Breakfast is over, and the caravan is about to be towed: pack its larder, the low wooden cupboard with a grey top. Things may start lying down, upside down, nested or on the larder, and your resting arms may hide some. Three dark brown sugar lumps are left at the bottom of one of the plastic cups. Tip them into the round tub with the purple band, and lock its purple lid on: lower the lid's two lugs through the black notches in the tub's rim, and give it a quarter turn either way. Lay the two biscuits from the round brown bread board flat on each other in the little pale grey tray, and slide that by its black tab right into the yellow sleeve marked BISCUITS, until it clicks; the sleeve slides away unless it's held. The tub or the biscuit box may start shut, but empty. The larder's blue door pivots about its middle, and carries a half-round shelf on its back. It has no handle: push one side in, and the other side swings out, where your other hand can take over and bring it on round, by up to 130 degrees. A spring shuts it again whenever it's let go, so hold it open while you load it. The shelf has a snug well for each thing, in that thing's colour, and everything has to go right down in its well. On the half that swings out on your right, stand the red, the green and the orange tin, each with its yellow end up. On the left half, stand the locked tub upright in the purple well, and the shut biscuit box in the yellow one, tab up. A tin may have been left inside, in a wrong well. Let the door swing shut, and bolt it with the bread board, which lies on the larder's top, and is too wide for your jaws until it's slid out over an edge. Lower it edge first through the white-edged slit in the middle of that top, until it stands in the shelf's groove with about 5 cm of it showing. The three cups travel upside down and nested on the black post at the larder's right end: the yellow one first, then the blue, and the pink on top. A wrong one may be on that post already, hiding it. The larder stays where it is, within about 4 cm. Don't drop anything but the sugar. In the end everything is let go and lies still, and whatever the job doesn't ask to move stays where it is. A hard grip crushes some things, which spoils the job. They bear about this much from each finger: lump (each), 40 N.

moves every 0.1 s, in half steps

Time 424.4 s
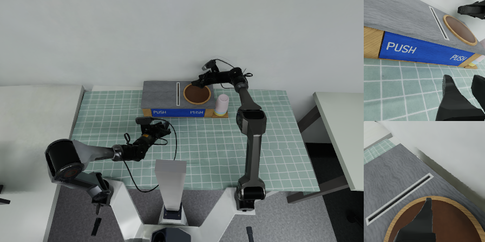C558 R522697431424552539556523580070 L486701366542542581586454479030

hold
hold
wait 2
R500516500 L513498510496492486500
R501532497 L527496521493484475500
R501540497 L536496528490478465500
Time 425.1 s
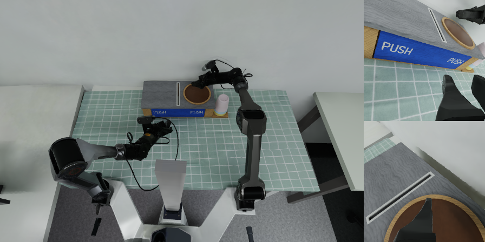C558 R522699431423552537555524580070 L490700368542540582584448482030

R502542499 L537498530488476462500
R502536504 L536502528487474460500
R503532507 L536504528487474460500
R503522507 L535506526490474461500
R502514506 L533508525490476461500
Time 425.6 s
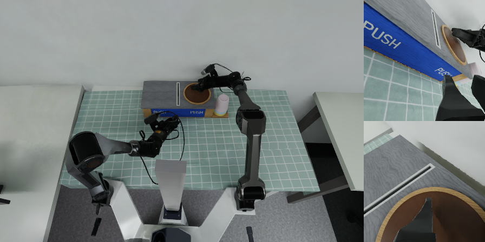C558 R522704430423552537555524580070 L497699374538536585570429498030

R504510505 L532510523490476461500
R504510505 L533512521489476459500
R503510503 L532514519489476459500
R504510505 L532516519489476459500
R497510488 L529518518492476460500
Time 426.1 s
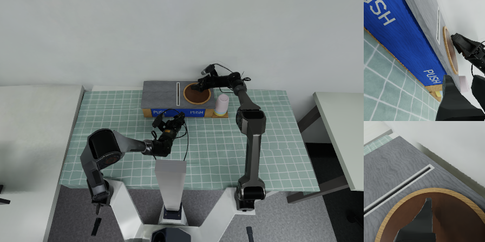C558 R522704430423551538555523580070 L506701379533530589545412514030

R491508473 L529520516492476460500
R486508462 L527522512492476460500
R484508457 L526524511492476460500
R480508452 L525526509493478459500
R476508449 L525528507493478459500
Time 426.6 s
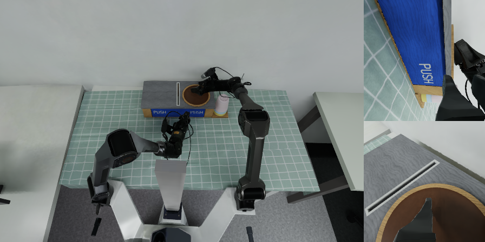C558 R522704425425551541558522578070 L513705382527526593516404522030

R474508448 L515522504495484472500
R474508448 L505514502496490485500
R473508446 L496506502498494494500
R475508446498494501500 L496504500
R478508459498494501500 L495506498
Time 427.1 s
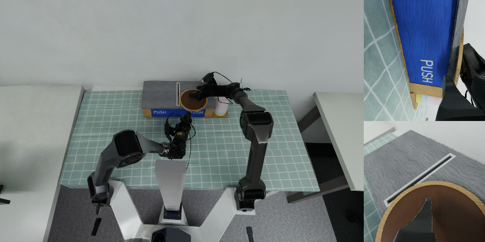C558 R519704416425551542558522579070 L514706383524525594506403524030

R483508475 L495506498
R487506484 L497506499
R487506486 L497504499
R489492489496496500500
R492476491496496500500
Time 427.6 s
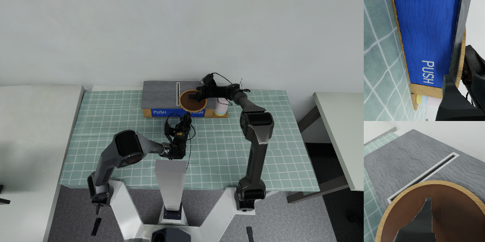C558 R519704415425551541558522579070 L514707383523525594506403525030

R497464493
R502454495
R509448492
R514448492
R517454493
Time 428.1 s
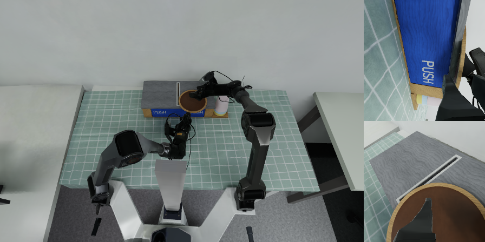C558 R519700414424553539557524579070 L514707383523525594506403525030

R517462495
R515464496
R515466494
R515466494
R514468492
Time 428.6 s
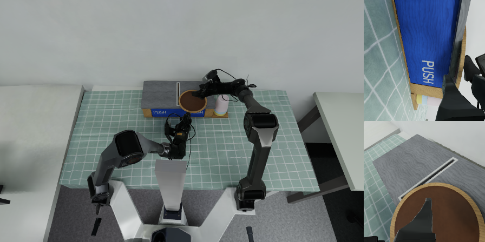C558 R522696413424552539557523579070 L514707383523525594506403525030

R510472493
R505478496
R503482497
R503484497
R503484497
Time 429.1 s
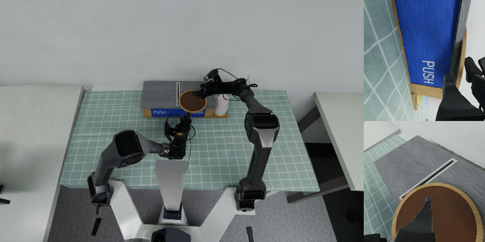C558 R523695413424552539557523579070 L514707383523525594506403525030

R503484497
R502484499
R500488500
R501492502
R501496502
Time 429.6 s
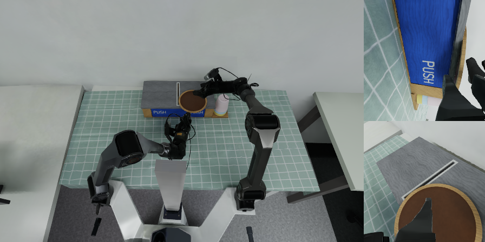C558 R523693412424552539556523580070 L514707383523525594506403525030

hold
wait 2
R523488488497508497500 L509500511500494500500
R547476473495514493500 L517500525500488500500
R568470465494518492500 L525500533501484502500
R573476458494520492500 L519498535501488502500
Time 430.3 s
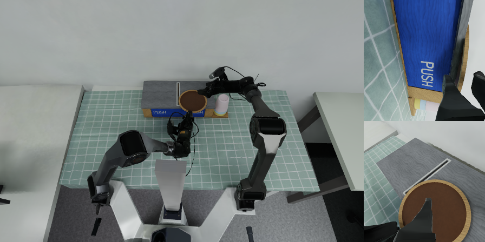C558 R531687408428554543561522576070 L516707386518525595504403525030

R572482454493522490500 L511500537501492502500
R568486451492522491500 L507500536
R567488448493522490500 L503500533
R568492445493524490500 L503502527
R567494443493524490500 L504504520
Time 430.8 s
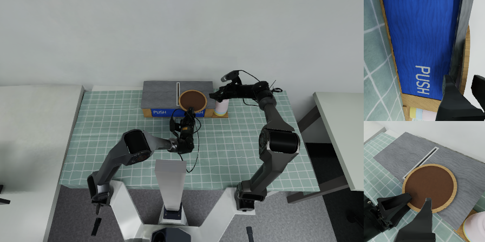C558 R544681397438560550572520566070 L517706391515524596503403524030

R564496442493526490500 L506504513
R564500440494526492500 L506504508
R563502438494526492500 L506504508
R559506435494528492500 L506504508498502501478
R556510433493528490500 L505504507498502501478
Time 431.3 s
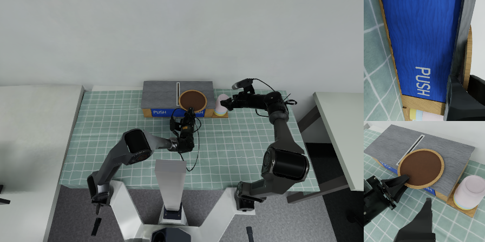C558 R556679383450565557583517553070 L517707392515524596503403524013

R556512433493528490500 L504504505498502501491
R540512457497520493500 L503504503
R538516456497520493500 L503504501
R540522446497524493500 L502504499
R545524433496528491500 L502504499
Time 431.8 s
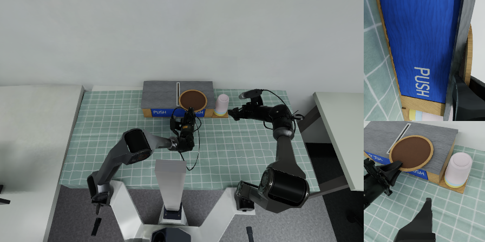C558 R564680370462569562591514540070 L518707393515525596503403524009

R535520455498520494500 L502504499
R532522454497522493500 L502504499
R535528444497524493500
R538534431496528491500
R531528454498522494500
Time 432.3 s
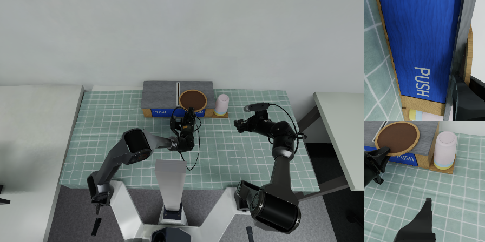C558 R570683357475572565596510526070 L518707393515525596503403525009

R529530455498522494500 L502494499
R531536445497526493500 L500484500
R534542433496530491500 L501476502
R526534454497522493500 L500478500
R525538457497522493500 L498468501500500500492
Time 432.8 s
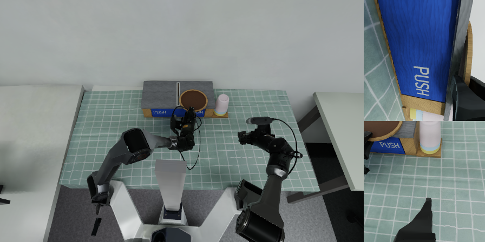C558 R574689346489574566599506511070 L518706393516526595505403525008

R526544450499526492500 L498458501502498499492
R530552437499530492500 L497456503502498499493
R523538457499522494500 L494454507498504501495
R514522481498512496500 L494436511499508498500
R505514496 L491426519502516499500
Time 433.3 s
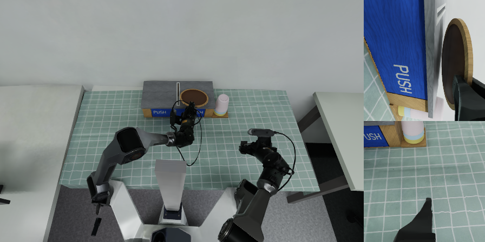C558 R578694338502574567600501497070 L519697394520527594506404526005

R504510498 L486428523503524501496
R504508500 L481424526507532506496
R504508500 L478420525508538509497
R503506501 L480418519509540511497
R503504503 L484420513510538513497
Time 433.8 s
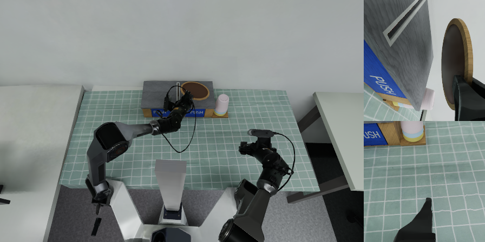C558 R578695337502574567600501496070 L517688399539529587516405525005

R503502503 L485424511511536515497
L484430509510534519497
L480432509511530521497
L476430510513526525497
L475432508514524527497
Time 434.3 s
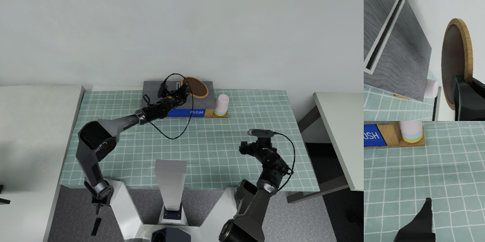C558 R579695338503574567600500496070 L514680400556538574540410517005

L475436508513524529497
L476444506514520533497
L475450507513516536497
L477454508513512536497
L478456509512510534497
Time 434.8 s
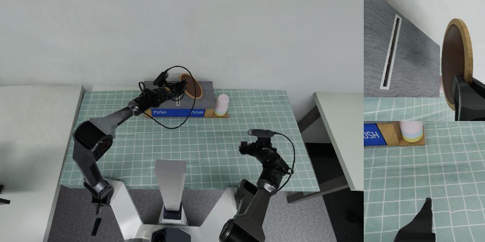C558 R579696338502574567600501496070 L509677401554552566565424506005

L481458510513508536497
L483464512513508536497
L482474514511504537497
L481482512509504537497
L481486512509500537497
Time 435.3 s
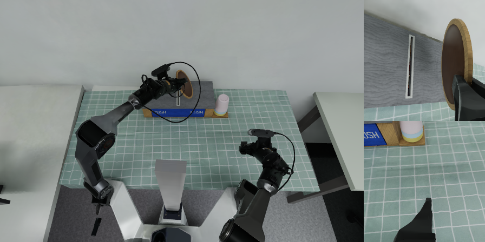C558 R579696338502574567600501496070 L503677404539564566585448501005

L485486511509500537497
L488484512509498537497
L488486512509496537497
L489486509512494532497
L491486508512494528497
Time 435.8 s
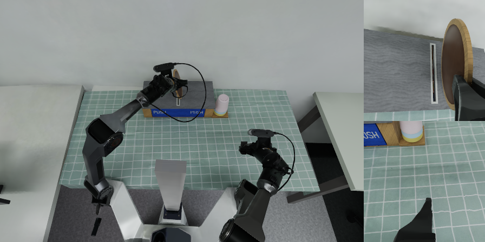C558 R579696338502574567600501496070 L497679406517571568597476502005

L496482506511496515497
L502484506509498507497
L508488503509500501497
L511492504508502499497
L512496502508502499497
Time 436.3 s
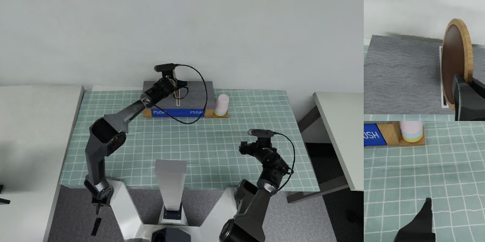C558 R579696338502574567600501496070 L495681407508571570599485504005

L512496502506502498497
L515492500507502495497
L515492500505504496497
L515492500505504496497
L515490500505504496497
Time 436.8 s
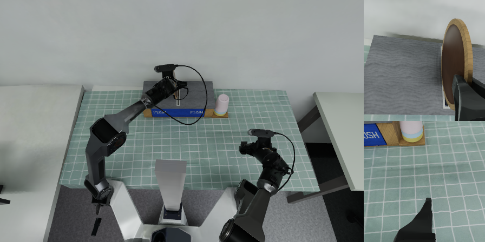C558 R579696338502574567600501496070 L495681407507570571599486504005

L515490500505504496497
L513492501505504496497
L512492502505504496497
L507492501
L504492500
